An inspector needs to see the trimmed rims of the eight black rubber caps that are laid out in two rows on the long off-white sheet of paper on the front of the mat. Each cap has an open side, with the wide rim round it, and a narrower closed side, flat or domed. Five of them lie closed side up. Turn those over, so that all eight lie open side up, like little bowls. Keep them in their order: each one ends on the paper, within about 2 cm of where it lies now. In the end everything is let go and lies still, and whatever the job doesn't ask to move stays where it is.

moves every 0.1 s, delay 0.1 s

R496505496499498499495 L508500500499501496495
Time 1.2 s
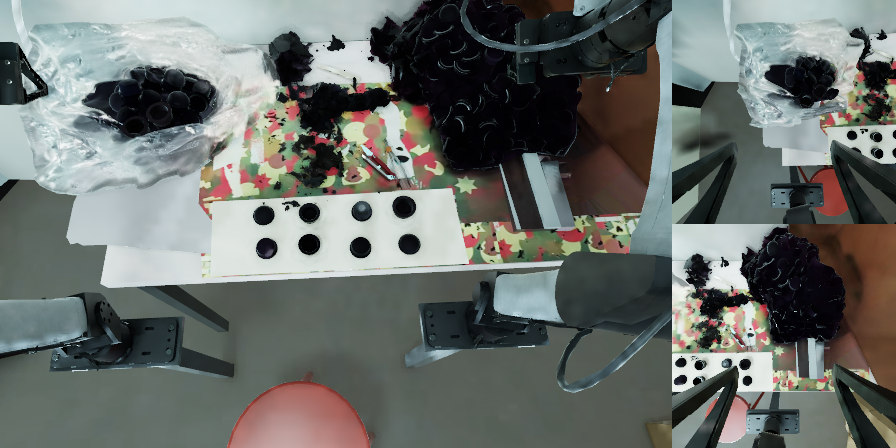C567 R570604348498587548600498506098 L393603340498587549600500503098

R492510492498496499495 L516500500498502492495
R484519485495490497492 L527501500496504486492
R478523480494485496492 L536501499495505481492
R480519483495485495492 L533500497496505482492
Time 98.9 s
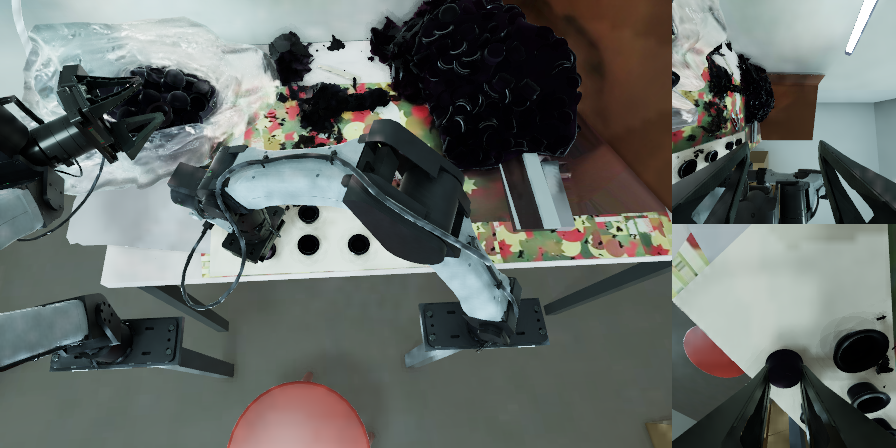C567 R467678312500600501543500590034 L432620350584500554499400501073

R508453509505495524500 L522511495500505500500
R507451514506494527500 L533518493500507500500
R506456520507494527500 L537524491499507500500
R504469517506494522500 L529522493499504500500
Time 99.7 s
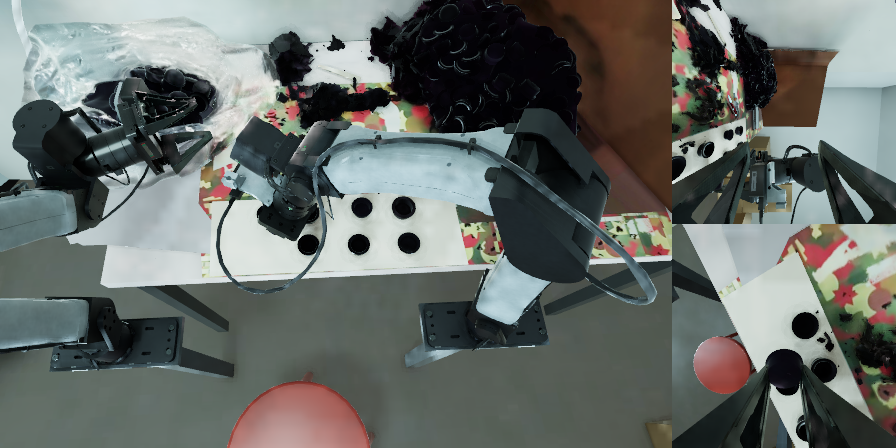C567 R476661318465593508537506593034 L451628346592500540500400502073

R505471519507492525500 L531519493501506500500
R507476516506492522500 L527516493501505500500
R509476517507492523500 L529517492501508500500
R508475517508491525500 L530515492502509500500
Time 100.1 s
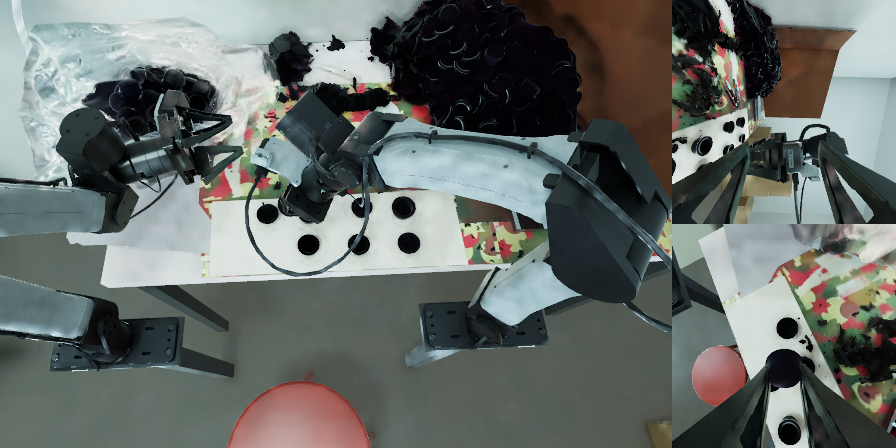C567 R481655325447584510533509594034 L463635342596501529500400504073

R508477514507491523500 L527513495503508500500
R510475517509491525500 L531511494503511499500
R510473518510489528500 L533509494505513499500
R507477512509491523500 L524506496504510499500
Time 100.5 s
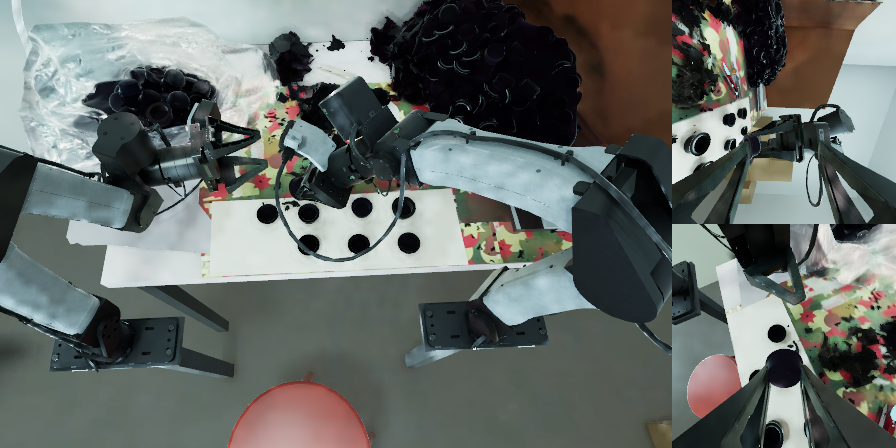C567 R487652331432572512529512595034 L473641341598502518501400505073

R504477510510490524500 L520505494503513499500
R501476507511489527500 L518504492503516499500
R503477506512489531500 L515504493503516499500
R504477508513490532500 L511505491501515500500
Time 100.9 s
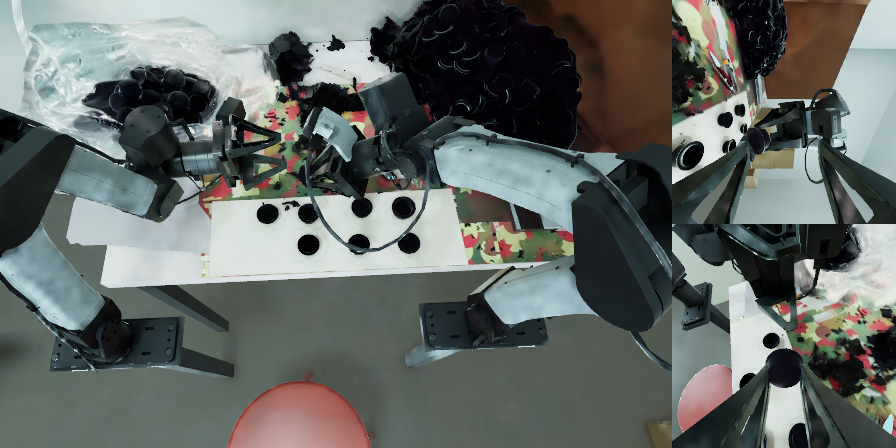C567 R490651335421560511524513596034 L479642341600501508500400503073

R500474504515489534500 L511508489500511501500
R497473503515489533500 L512511492500506501500
R498476501512491526500 L511514493499503502500
R498475500512491526500 L509512495
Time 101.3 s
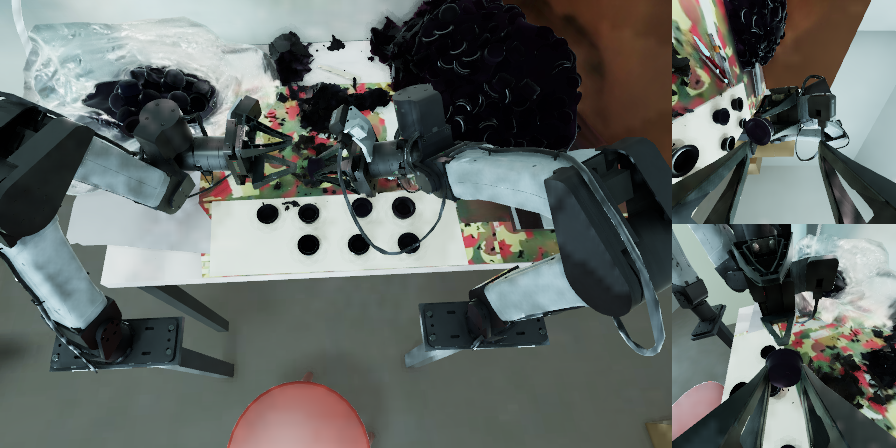C567 R492650338407534511515512598034 L484644339600501497501400502073

R499473499514491528500 L507506498
R503478498513492527500 L508505500
R506478497514493525500 L509505500
R506471496515495519500 L506506501
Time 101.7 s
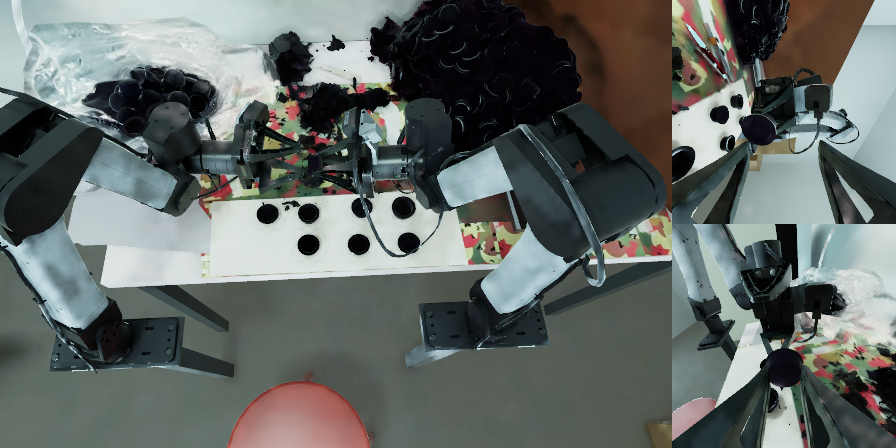C567 R491650340401513507509511599034 L487644338600501496501400501073

R504470494514496514500 L502504501499499501500
R503474492511497508500 L499502502499500501500
R502484492506498505500 L498499501
R501491493503498502500 L498498500499501500500
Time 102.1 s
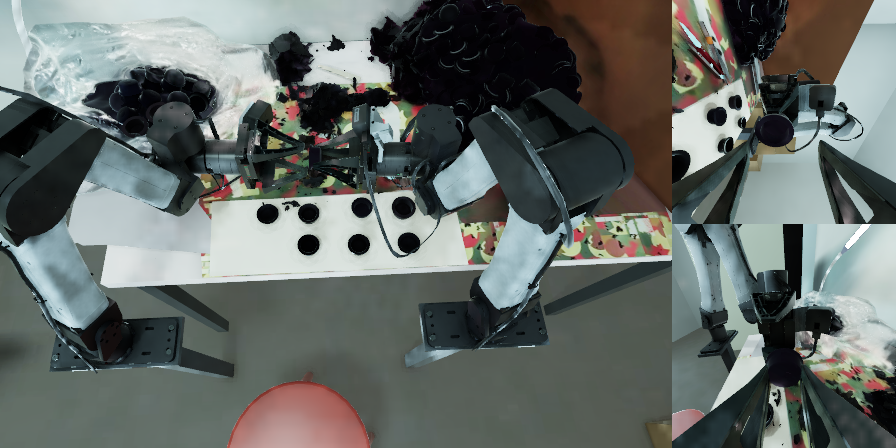C567 R491644340400503506506504600034 L488643338600500496501400501073

R502492493503499502500 L498499499
R503493494503499502500 L498498499
R503493495503499502500 L498498499
R503493495503499502500 L498498499
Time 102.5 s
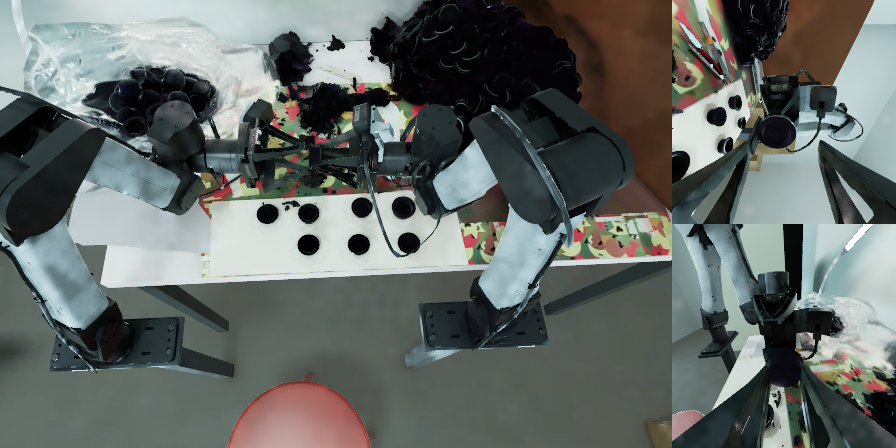C567 R491644340400503506506504600034 L488643338600501496501400501073

R503494495503499502500 L498498499
R503494495503499501500 L498499499
R503494495503499501500 L498499499
R503494495503499501500 L499498499
